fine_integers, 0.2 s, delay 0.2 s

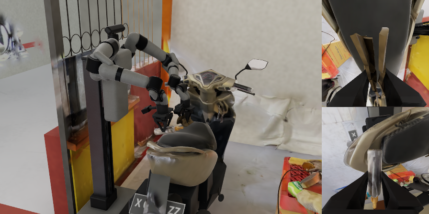R 381 -312 457, 7 11 -99, 18 98 13, 31. L 406 -1 376, 0 -3 -100, -98 20 0, 28. Camera 794 -1693 1093, -28 90 -34, 95 30 0
38087,-31205,45721,2823,30595,1862,3081,40629,-116,37557,19737,-24173,308,2818

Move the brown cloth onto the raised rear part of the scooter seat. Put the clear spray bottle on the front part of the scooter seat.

38086,-31210,45725,2823,30596,1861,0,39509,-12198,36033,21492,-22469,415,0
